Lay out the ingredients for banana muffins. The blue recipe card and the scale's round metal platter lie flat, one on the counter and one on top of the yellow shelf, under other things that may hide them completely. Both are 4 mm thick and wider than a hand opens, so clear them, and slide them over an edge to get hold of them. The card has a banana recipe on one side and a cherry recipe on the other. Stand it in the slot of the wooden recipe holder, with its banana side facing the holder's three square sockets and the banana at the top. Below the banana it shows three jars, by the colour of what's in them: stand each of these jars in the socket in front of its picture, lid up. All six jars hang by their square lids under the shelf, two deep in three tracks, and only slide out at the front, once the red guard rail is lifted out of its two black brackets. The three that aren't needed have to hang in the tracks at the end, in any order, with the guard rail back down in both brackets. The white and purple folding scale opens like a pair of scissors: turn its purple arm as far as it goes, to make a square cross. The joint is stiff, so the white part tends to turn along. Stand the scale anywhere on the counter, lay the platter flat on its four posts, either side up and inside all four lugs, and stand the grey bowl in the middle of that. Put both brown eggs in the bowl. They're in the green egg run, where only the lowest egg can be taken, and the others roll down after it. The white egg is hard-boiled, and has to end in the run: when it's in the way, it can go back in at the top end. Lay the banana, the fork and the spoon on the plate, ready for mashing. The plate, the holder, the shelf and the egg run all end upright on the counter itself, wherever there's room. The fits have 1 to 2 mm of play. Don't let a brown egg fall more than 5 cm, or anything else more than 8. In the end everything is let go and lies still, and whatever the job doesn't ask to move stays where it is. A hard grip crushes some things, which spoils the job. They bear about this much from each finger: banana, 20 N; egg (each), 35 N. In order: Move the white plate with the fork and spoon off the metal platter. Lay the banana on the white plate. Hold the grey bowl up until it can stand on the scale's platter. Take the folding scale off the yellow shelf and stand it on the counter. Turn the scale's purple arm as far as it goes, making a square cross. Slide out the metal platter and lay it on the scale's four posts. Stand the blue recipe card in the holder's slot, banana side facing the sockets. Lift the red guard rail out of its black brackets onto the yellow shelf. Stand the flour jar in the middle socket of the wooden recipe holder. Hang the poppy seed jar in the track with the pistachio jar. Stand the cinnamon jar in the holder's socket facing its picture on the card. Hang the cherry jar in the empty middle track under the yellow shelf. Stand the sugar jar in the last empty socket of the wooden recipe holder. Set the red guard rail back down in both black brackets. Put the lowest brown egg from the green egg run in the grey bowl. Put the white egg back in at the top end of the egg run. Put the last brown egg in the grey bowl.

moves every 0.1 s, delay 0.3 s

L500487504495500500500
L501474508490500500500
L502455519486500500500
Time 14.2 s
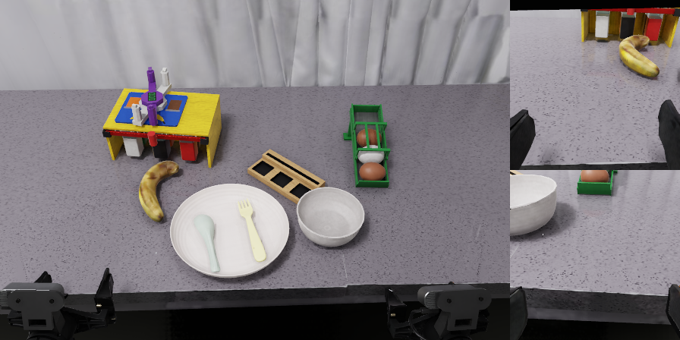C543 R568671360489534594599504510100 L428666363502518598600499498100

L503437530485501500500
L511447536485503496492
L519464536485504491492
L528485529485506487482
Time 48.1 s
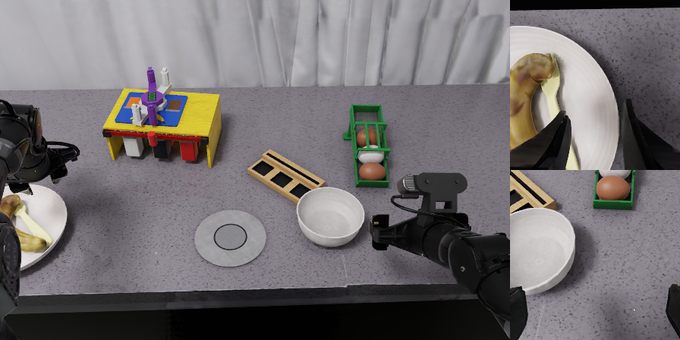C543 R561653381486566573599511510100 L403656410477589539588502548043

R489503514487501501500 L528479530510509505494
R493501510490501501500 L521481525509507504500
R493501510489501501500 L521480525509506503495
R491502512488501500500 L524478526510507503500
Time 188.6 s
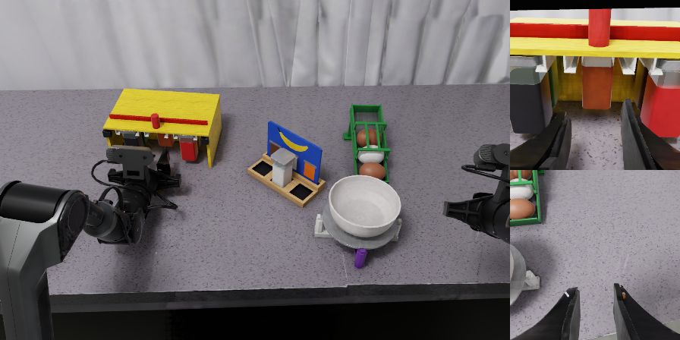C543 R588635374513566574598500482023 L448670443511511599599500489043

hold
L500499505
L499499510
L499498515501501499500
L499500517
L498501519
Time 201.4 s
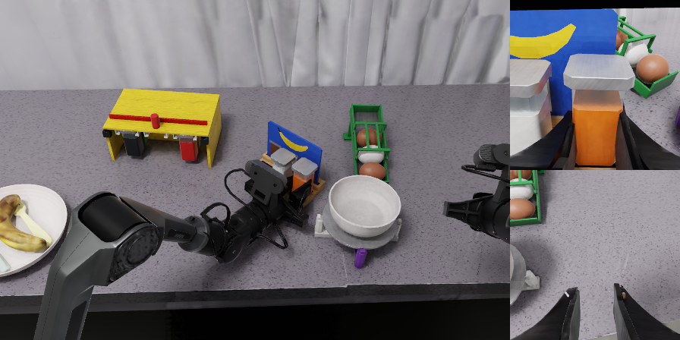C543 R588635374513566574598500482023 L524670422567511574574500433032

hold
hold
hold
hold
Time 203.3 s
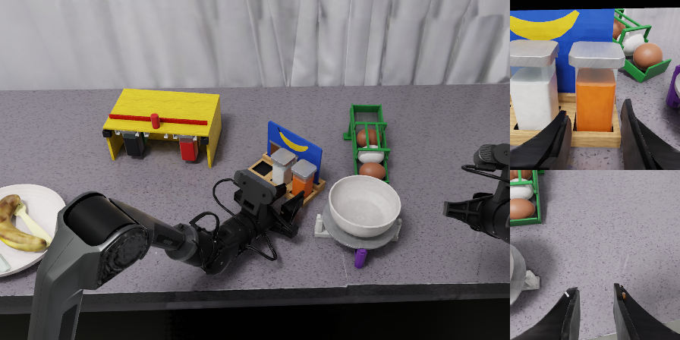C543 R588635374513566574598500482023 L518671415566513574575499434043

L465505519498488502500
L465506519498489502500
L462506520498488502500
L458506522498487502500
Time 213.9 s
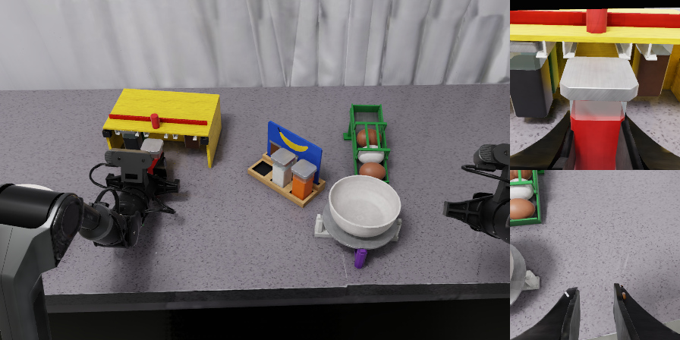C543 R588635374513566574598500482024 L448671440512516598599500488032

L500497503
L499497503
L499497503
L500497502
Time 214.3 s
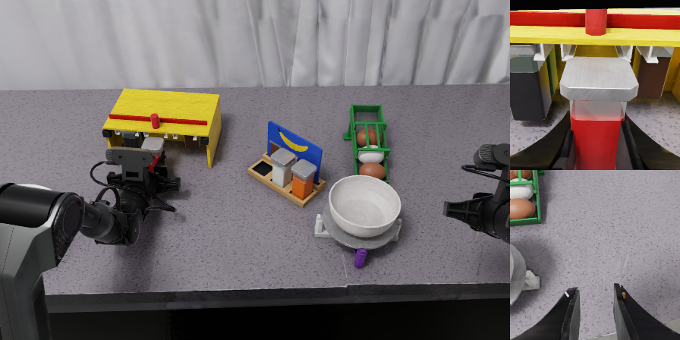C543 R588635374513566574598500482024 L448671441512516598599500488032

L500498501
L501498502
L501498503
L501499504
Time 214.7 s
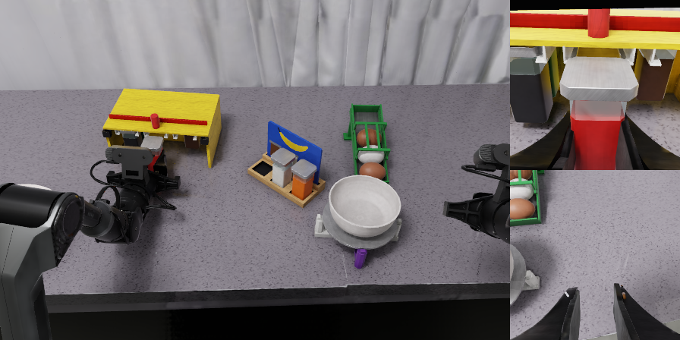C543 R588635374513566574598500482024 L447670441511517598599500489032

L501500504
L501500503
L501499502
L501498502501500500490
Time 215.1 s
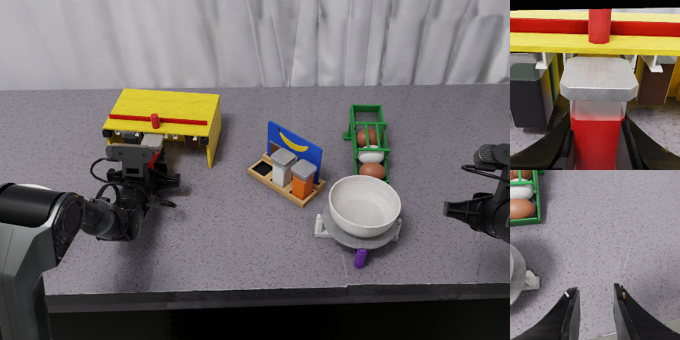C543 R588635374513566574598500482024 L447670443511516598599500489032

L501497502
L501497502
L501497503
L501499505
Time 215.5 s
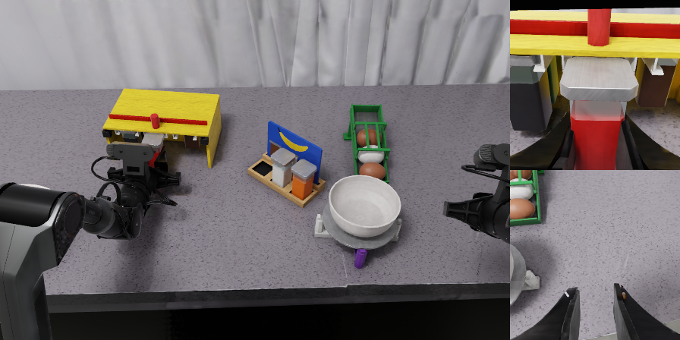C543 R588635374513566574598500482024 L448669443511516598599500489032

L501499507
L501500508
L501500508
L501500507
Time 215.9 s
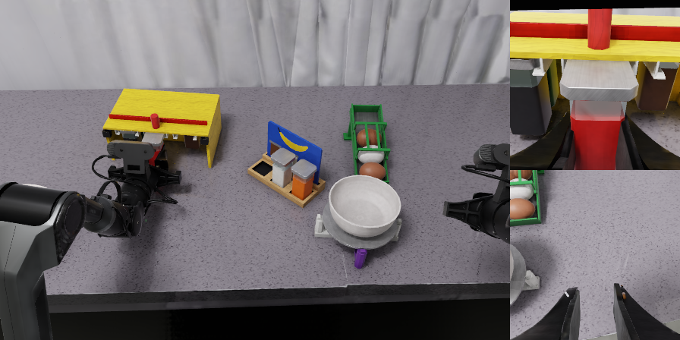C543 R588635374513566574598500482024 L448669445510516598599500489032

L501499507
L501499507
L501499507
L501498507
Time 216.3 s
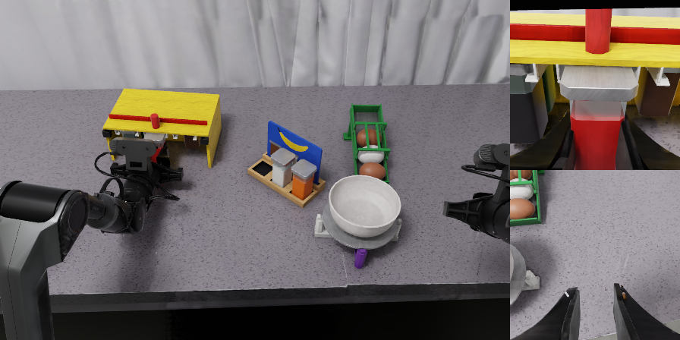C543 R588635374513566574598500482024 L448670447511516598599500489032

L501498508
L501498507
L501498507
L501498508
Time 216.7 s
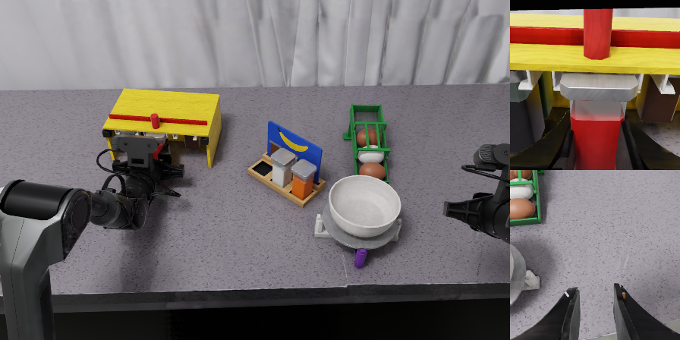C543 R588635374513566574598500482024 L449670449511516598599499489032

L501498507
L501498505
L500498502
hold
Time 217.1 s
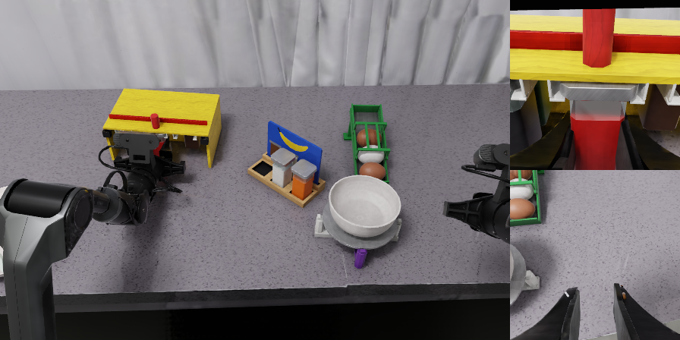C543 R588635374513566574598500482024 L449670452511516598599499490032

hold
hold
hold
hold
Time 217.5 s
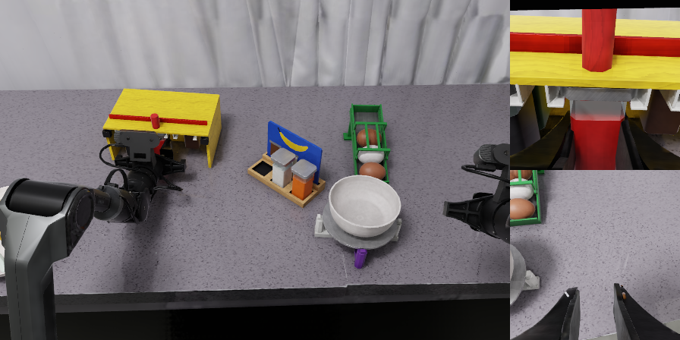C543 R588635374513566574598500482024 L449670453511516598599499489032

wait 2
L500499500500501500507
hold
L500499500500500500514
L501500499499500500510
L501500499499500500505
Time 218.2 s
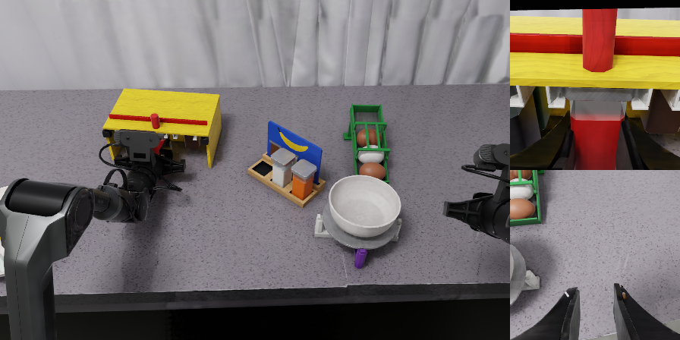C543 R588635374513566574598500482024 L449670453511516598599500489032

L500502499
L500503499
L500503499
L500502500
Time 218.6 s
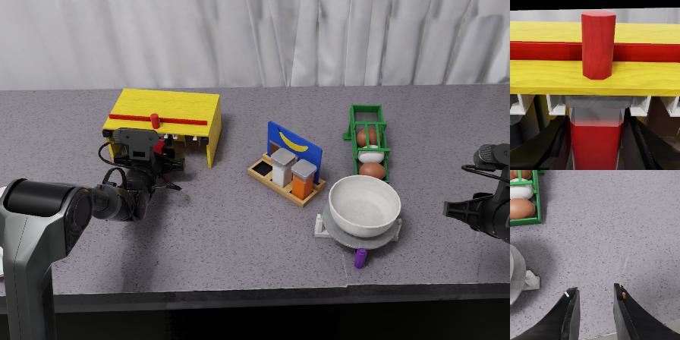C543 R588635374513566574598500482024 L449669453511515598599501488043

hold
L500502493
L500502487
L501502474
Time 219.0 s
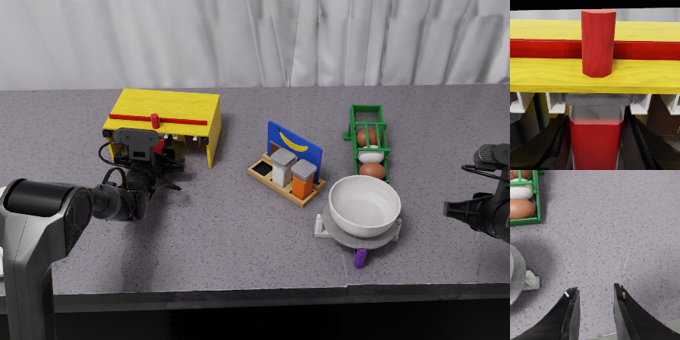C543 R588635374513566574598500482024 L449669453511516598599500488043

L503503464
L505502472
L516501483503501500500
L524501492504501500500
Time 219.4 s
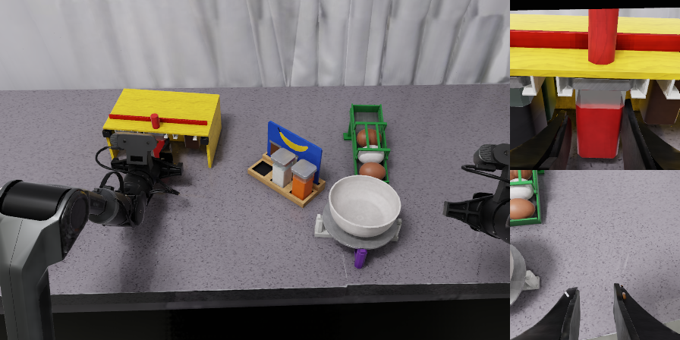C543 R588635374513566574598500482024 L448669446510517598599500489043

L527502494504501500500
L524505495
L518508497501500501500
L515508498
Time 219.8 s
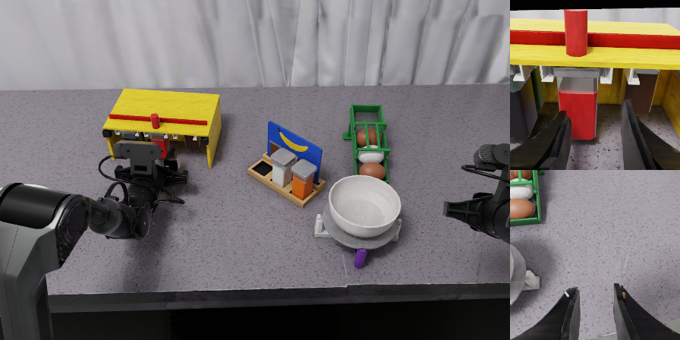C543 R588635374513566574598500482024 L453667443511513598599499489043

L514506499501500501500
L513505500
L513505500502501501500
L513505500
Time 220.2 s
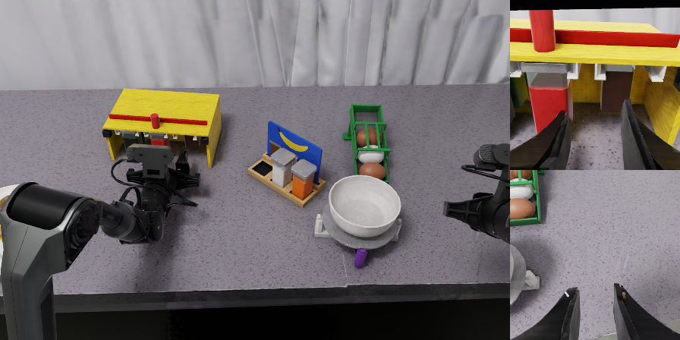C543 R588635374513566574598500482024 L458668441511512599599499490043

L513505499
L511505499
L509505500
L506505500
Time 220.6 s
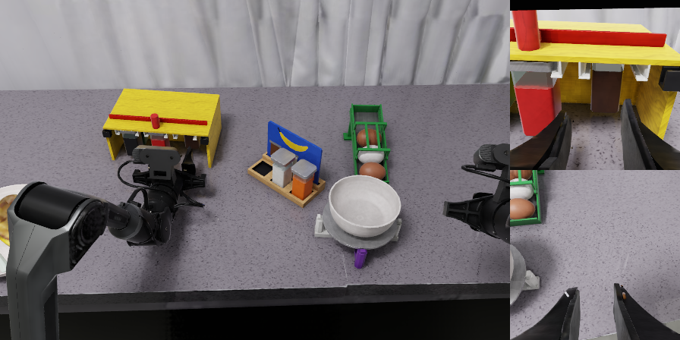C543 R588635374513566574598500482024 L461668441511511599599499490043

L505504500
L505504500
L505504500
L504504500
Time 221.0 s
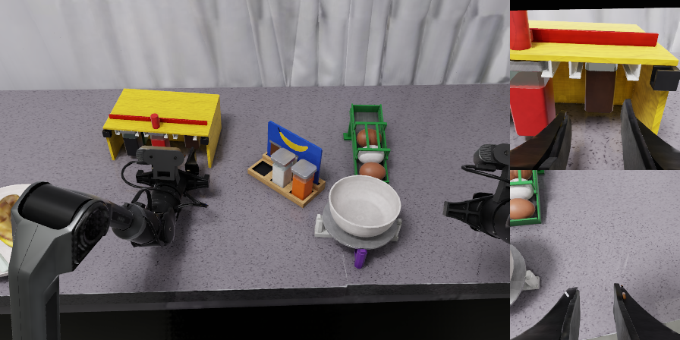C543 R588635374513566574598500482024 L462668441510511599599499490043

L503502500
hold
hold
hold
hold
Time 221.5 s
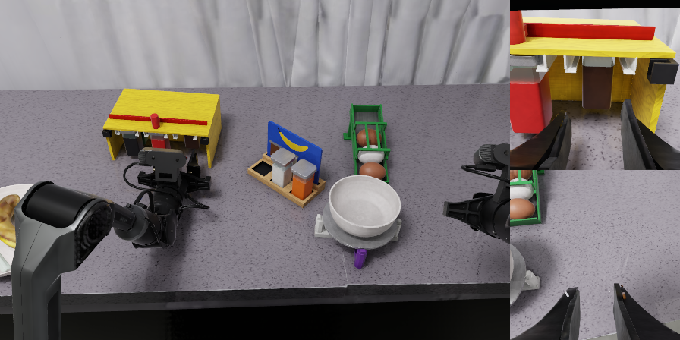C543 R588635374513566574598500482024 L463669441511511599599500489043

hold
L500500504
L499500509
L499500514
L499501517
L498502519499500500500
L498502520
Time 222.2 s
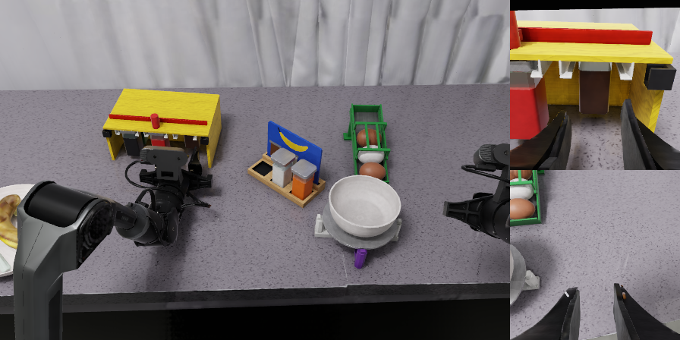C543 R588635374513566574598500482024 L464669443511509599599500489043

L498502520
L498501520
L496501513
L496501512
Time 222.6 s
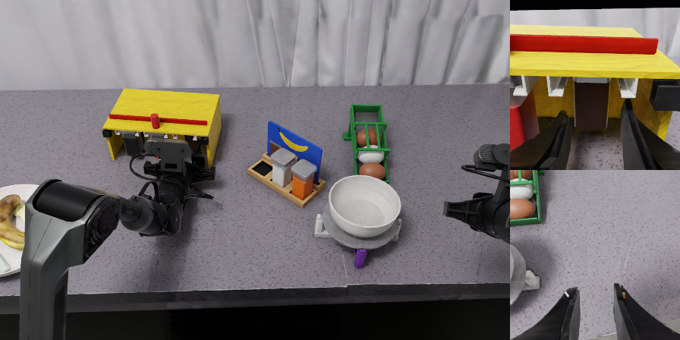C543 R588635374513566574598500482024 L465669450512509599599499488043

L496500512
L497499512
L496498510
L496498510
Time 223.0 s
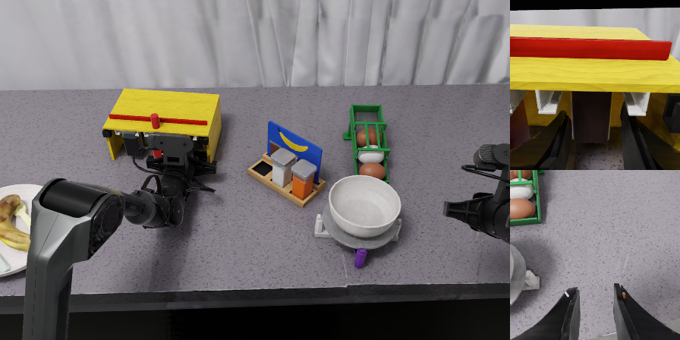C543 R588635374513566574598500482024 L465669454512509599599499488043

L496498508
L497498508
L497497508
L497497507
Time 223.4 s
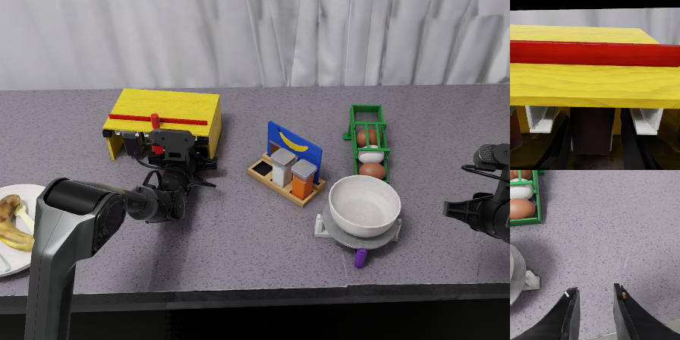C543 R588635374513566574598500482024 L465670457512509599599499488043

L497497504
L498497502
L498496501
L498496501
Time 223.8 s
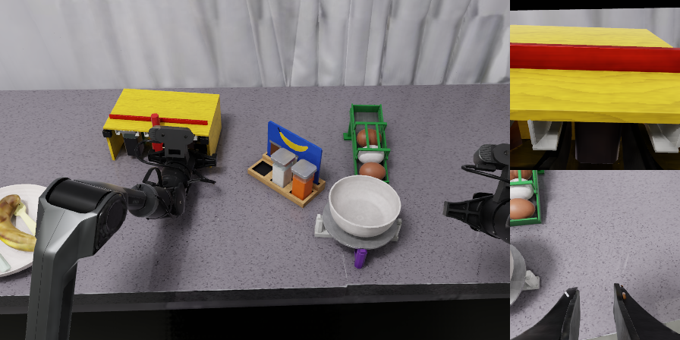C543 R588635374513566574598500482024 L465670459511510599599499489042

L498496500
L498496500
L499495500
L499495500
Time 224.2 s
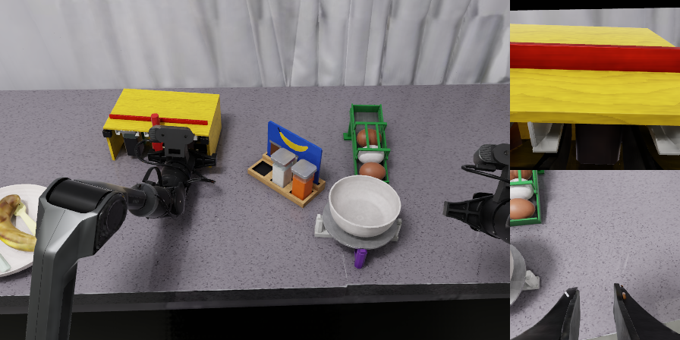C543 R588635374513566574598500482024 L465670460511510599599499489042

L499496500
L499496500
L500497500
hold
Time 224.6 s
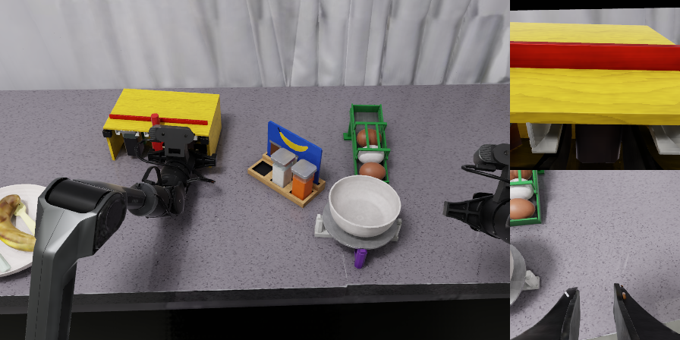C543 R588635374513566574598500482024 L465670460512511599599500488042

hold
hold
L499499500501499500460
L499499500501499500460
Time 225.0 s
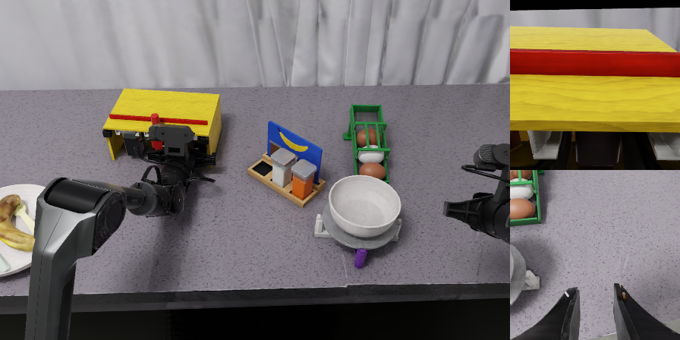C543 R588635374513566574598500482024 L465670459512511599599500488042

L499499500501499500469
L499500500501499500469
L499499500501499500469
L500500496
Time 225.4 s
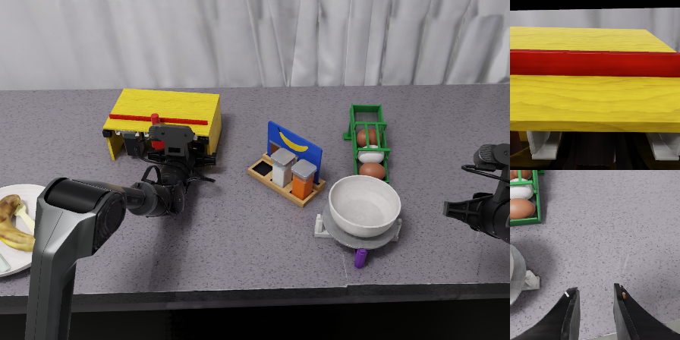C543 R588635374513566574598500482024 L465670459512511599599500488032

L501502491
L501502485
L500502481
L499502479
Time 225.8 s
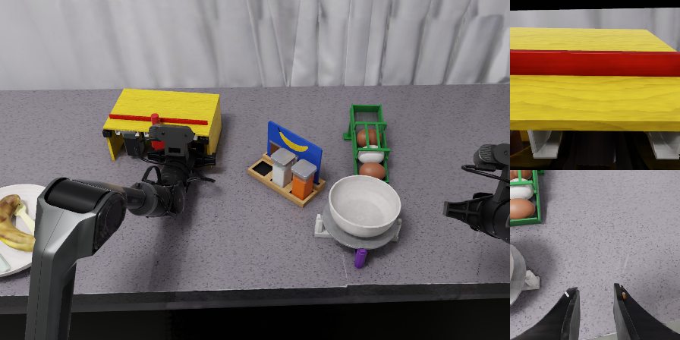C543 R588635374513566574598500482024 L465669459511510599599501489032

L499502479499501499490
L499503479
L499503479
L499503479
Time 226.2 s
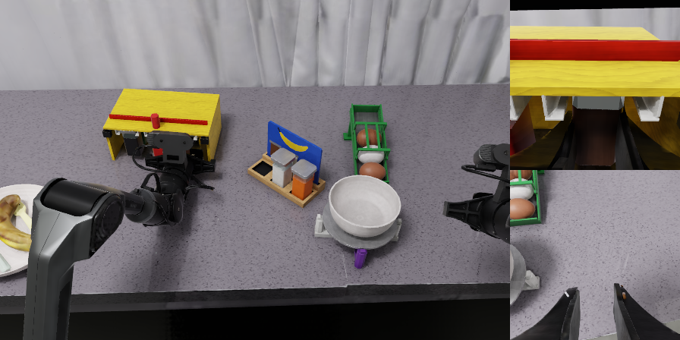C543 R588635374513566574598500482024 L464669454511509599599501489032

L499503479
L500503479
L500503479
L499503477
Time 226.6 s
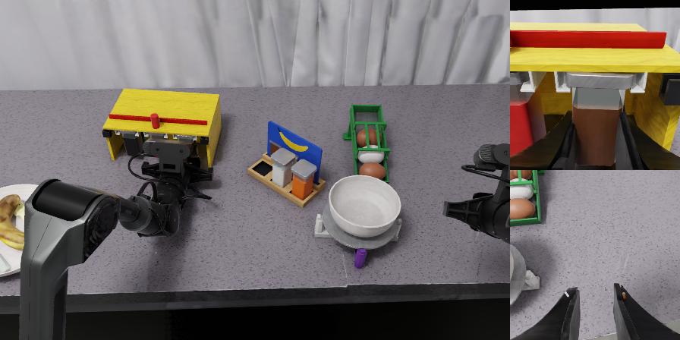C543 R588635374513566574598500482024 L463669447511509599599501489032

L499503474
L505500473500505499490
L512497473500510499490
L523497478500517500490
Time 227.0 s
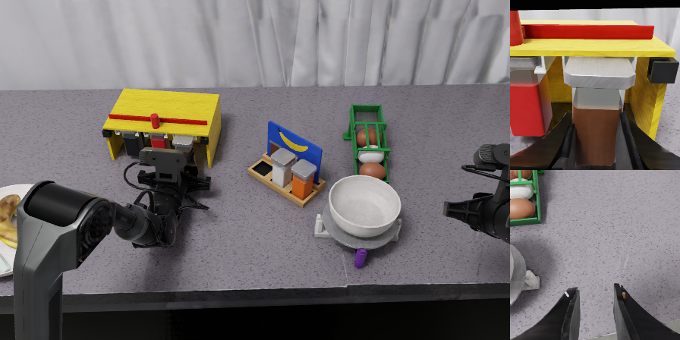C543 R588635374513566574598500482024 L463669441511510599599501489032

L532499482499522500490
L537500485499524501490
L536501487498524500490
L539502486497523500490
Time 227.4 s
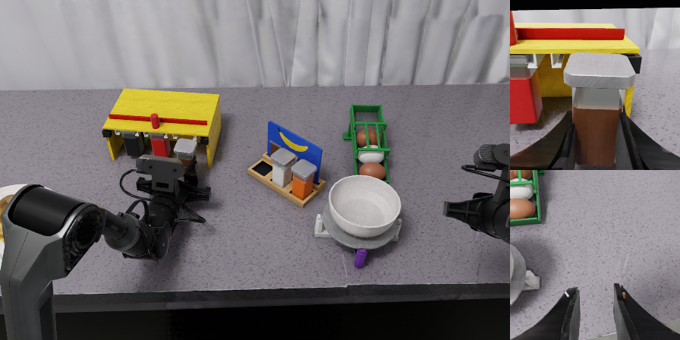C543 R588635374513566574598500482024 L468667433525508596597501474032

L541500485497523500490
L529499491497515500490
L529498499498513500490
L533498506498511500490
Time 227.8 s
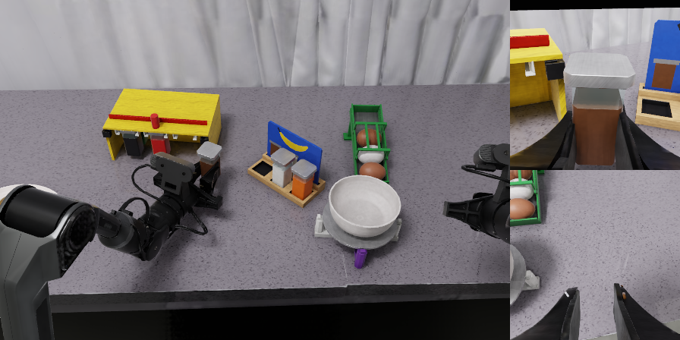C543 R588635374513566574598500482024 L481666428551509586586501449032

L536498508497511499490
L535504513496508500490
L529507517496504500490
L523508519496501500490
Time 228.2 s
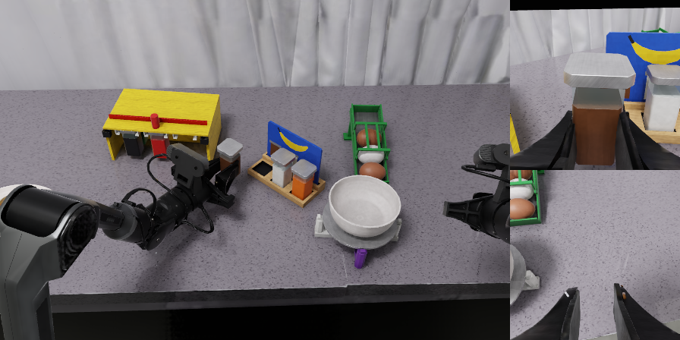C543 R588635374513566574598500482024 L490662428561508579579502438032

L517507518496500500490
L514506515496500499490
L512505512496500499490
L508505508497499499490
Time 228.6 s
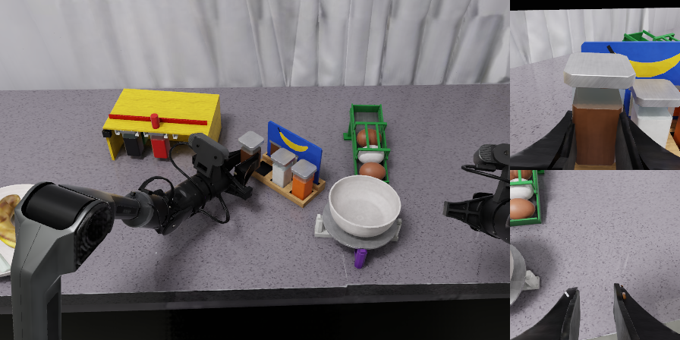C543 R588635374513566574598500482024 L499662434566509574574502433032

L506506506497499499490
L506507506
L506508507
L507508507
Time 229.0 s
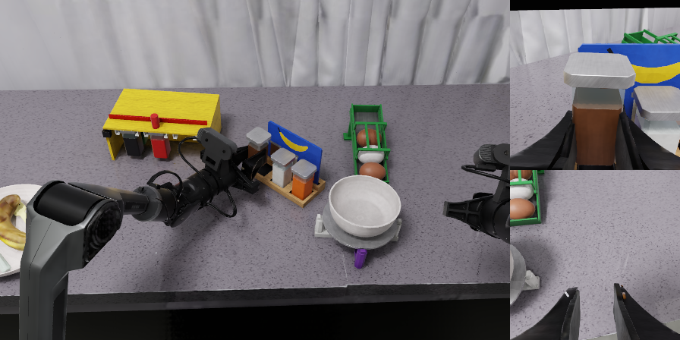C543 R588635374513566574598500482024 L502663436567510573574502432032

L507508507
L505506506
L502503505
L501501504
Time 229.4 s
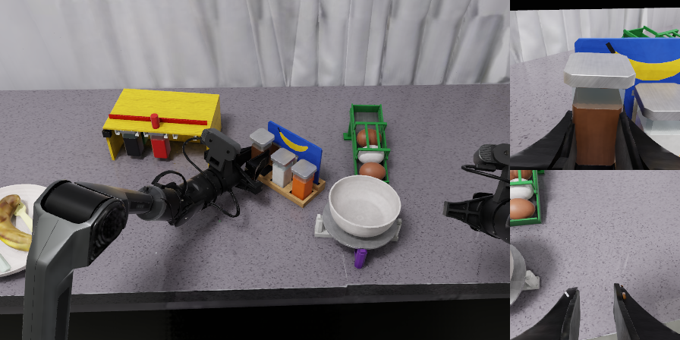C543 R588635374513566574598500482024 L504665438568510573573502432032

L500501503
L500501503
L500501503
L500501503
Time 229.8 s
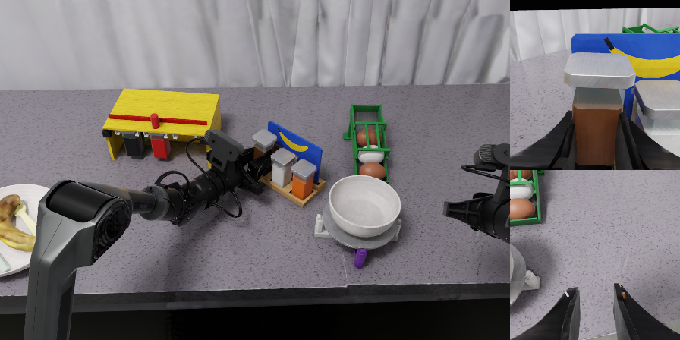C543 R588635374513566574598500482024 L505665438568510573573502432032

hold
hold
hold
hold
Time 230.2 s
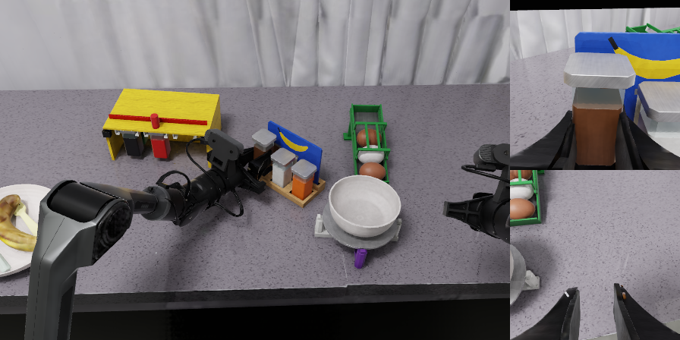C543 R588635374513566574598500482024 L505666439566511574574500433032

hold
L500503500
L500506500
L500508500
L500505500
L500503499
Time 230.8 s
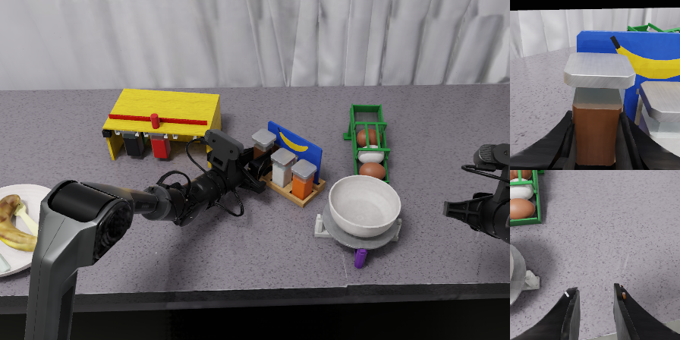C543 R588635374513566574598500482024 L505667439566512574575500433032

L500502499
hold
hold
hold
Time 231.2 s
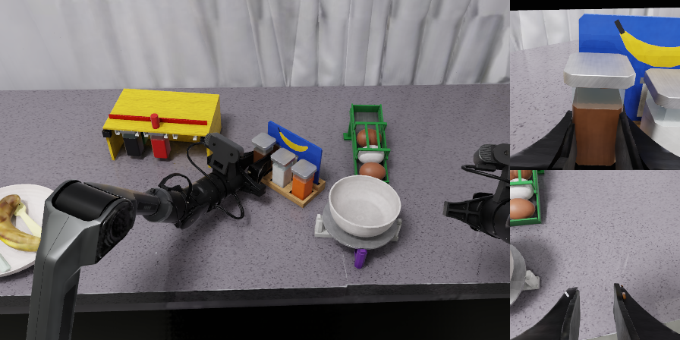C543 R588635374513566574598500482024 L505669439566512574575498434032

hold
L500500499
L500502499
L500504500
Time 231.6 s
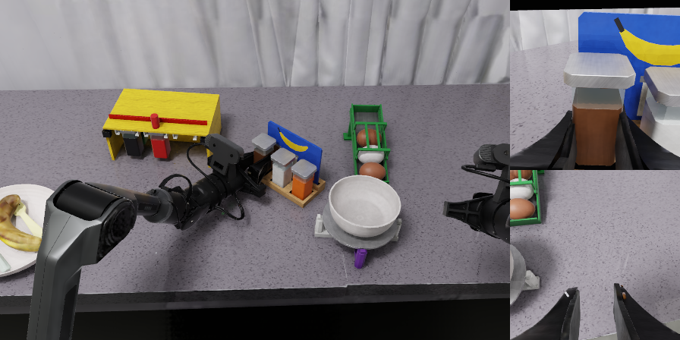C543 R588635374513566574598500482024 L505669439566511574575499433032

L499505500
L499506500
L499505500
L499506500
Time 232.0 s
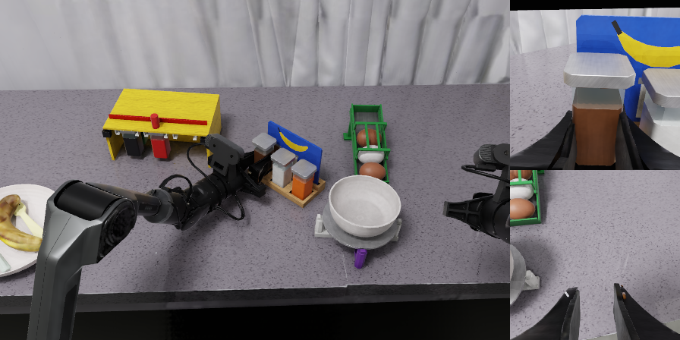C543 R588635374513566574598500482024 L505669439567511574574500433032

L499508500
L499506500
L499504499
L499503499
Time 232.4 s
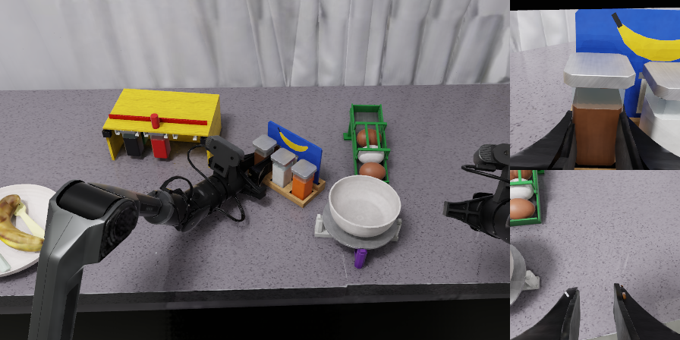C543 R588635374513566574598500482024 L505670439567510574574500433032

L499502499
L499502499
L499502499
hold
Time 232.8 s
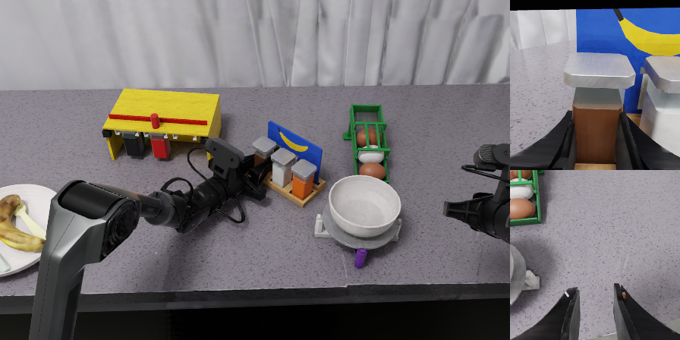C543 R588635374513566574598500482024 L505671439567510574574500433032

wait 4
R497502513497497501505
R495504526494495503505
R494505537492494503510 L500501500499500500507
R495504541491495503507 L500500500
